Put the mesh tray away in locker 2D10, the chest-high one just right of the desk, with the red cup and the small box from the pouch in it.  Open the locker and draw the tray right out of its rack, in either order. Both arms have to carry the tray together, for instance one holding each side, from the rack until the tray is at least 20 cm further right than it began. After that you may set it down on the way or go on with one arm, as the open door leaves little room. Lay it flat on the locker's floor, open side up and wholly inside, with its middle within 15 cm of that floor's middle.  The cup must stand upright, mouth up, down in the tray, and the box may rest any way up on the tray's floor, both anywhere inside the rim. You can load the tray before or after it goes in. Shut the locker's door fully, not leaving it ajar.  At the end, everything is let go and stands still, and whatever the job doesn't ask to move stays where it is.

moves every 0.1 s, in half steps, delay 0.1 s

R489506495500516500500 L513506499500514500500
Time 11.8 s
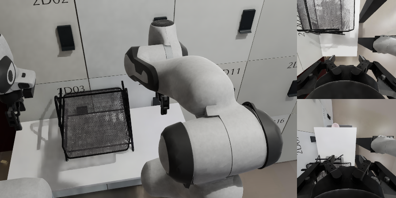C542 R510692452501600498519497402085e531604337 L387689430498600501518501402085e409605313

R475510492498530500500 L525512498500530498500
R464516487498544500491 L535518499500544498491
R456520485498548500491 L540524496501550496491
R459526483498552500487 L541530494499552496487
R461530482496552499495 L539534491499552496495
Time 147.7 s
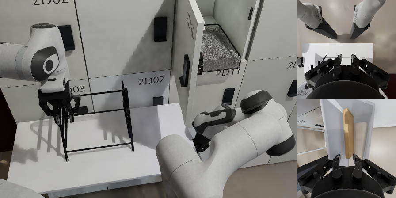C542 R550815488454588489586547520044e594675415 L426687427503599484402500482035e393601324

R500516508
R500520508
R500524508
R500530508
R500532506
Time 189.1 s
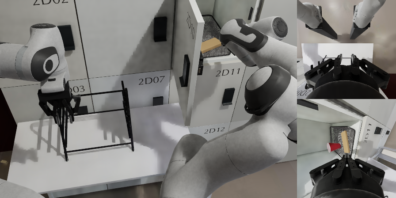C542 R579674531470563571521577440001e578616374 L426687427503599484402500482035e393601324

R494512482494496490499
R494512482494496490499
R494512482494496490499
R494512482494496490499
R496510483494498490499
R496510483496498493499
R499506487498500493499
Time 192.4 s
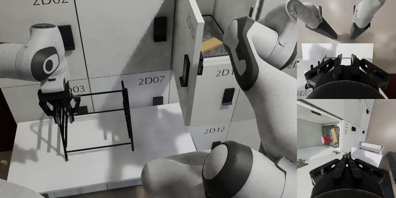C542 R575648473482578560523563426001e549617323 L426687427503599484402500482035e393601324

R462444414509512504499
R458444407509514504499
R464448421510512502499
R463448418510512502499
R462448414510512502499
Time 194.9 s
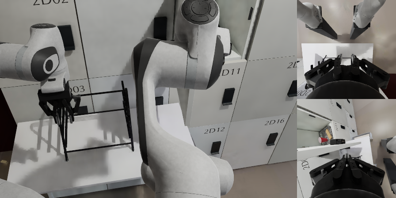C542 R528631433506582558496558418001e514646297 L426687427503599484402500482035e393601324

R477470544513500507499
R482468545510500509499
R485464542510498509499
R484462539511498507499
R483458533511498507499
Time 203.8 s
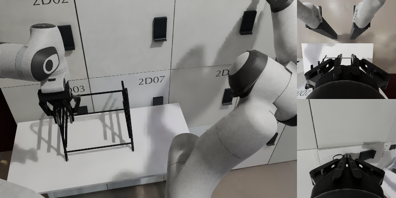C542 R611622542476548584515588454001e572613386 L426687427503599484402500482035e393601324

R492542523498492501499
R491542520496494501499
R491544518496494501499
R491544520496494501499
R489544520496494501499
R489544520496494501499
R491544518496494501499
R491544518496494501499
R491544518496494501499
R491544518496494501499
R491544518496494501499
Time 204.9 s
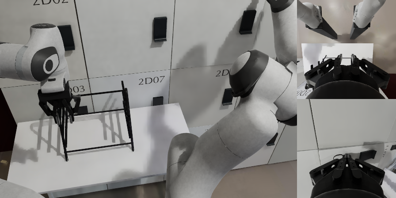C542 R611622543475548584515588455001e572614387 L426687427503599484402500482035e393601324

R491540518497494503499
R492530515
R496514507
R499506504
R497504503
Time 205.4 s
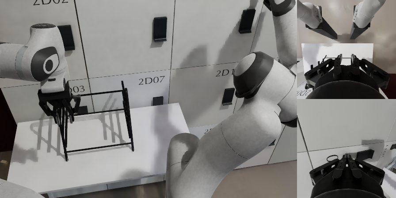C542 R610627545472549583515587454001e575616389 L426687427503599484402500482035e393601324

R497504503
R497504503
R496498474499500498516
R498494444499500498516
R497492429499500498516
R495490406499500498521
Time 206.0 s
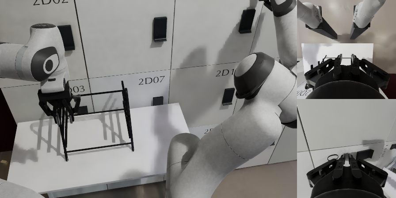C542 R611626543472548583515588454015e575616386 L426687427503599484402500482035e393601324

R492498401497498497517
R487508404495498497517
R483518428495498497507
R482524440493498496517
R480528449493498496517
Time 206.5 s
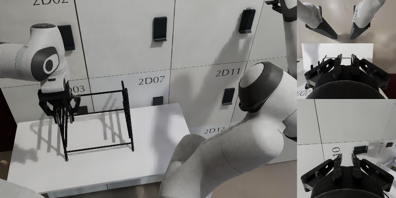C542 R613620529473546584514589456034e574613374 L426687427503599484402500482035e393601324

R479528453493498496517
R480526456493498496505
R484528459493498496500
R485530463493498496500
R484530467494498499500
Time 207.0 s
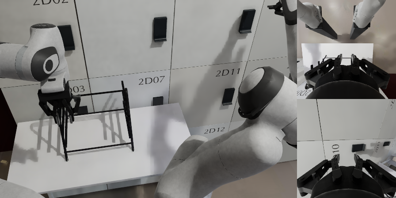C542 R612619523473547584514588456051e573612368 L426687427503599484402500482035e393601324

R483530469494498499500
R483530469494496499500
R484530475494496499500
R485530480494496499500
R483532485494496499500
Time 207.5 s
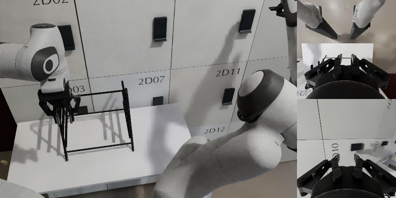C542 R612619519474547584514588455051e571611365 L426687427503599484402500482035e393601324

R483532487494496499500
R482532489494496499500
R482530489494496499500
R483530487494496499500
R485530488
R485530488
R485530488
R485530488
R485530488
R488528491
R493522494
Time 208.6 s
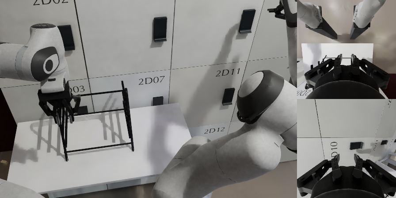C542 R610621518471547583515588455051e571611364 L426687427503599484402500482035e393601324

R499512498
R500506502
hold
hold
hold
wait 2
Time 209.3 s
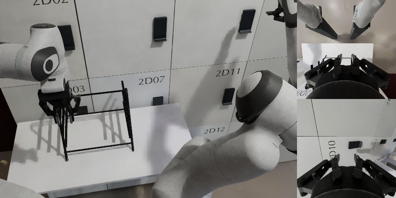C542 R610622518471548583515588454051e570611363 L426687427503599484402500482035e393601324

R504502501
R504502501
hold
hold
hold
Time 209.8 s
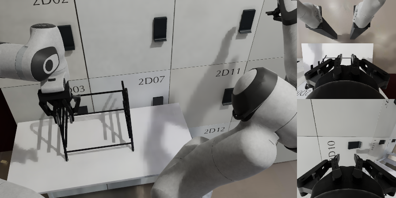C542 R609623518473550582516587453051e568609364 L426687427503599484402500482035e393601324

hold
hold
hold
hold
hold
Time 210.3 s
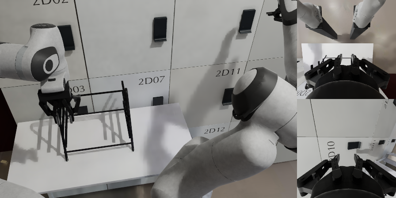C542 R610623518473550582516587453051e568609364 L426687427503599484402500482035e393601324

hold
hold
hold
hold
hold
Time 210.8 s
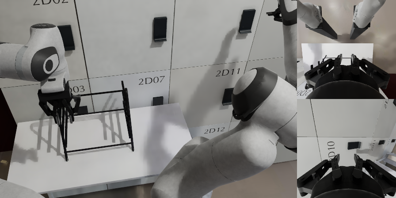C542 R610623518473550582516587453051e568609364 L426687427503599484402500482035e393601324

hold
hold
hold
hold
hold
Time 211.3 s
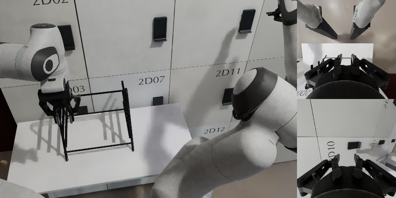C542 R610623518473550582516587453051e568609364 L426687427503599484402500482035e393601324

done
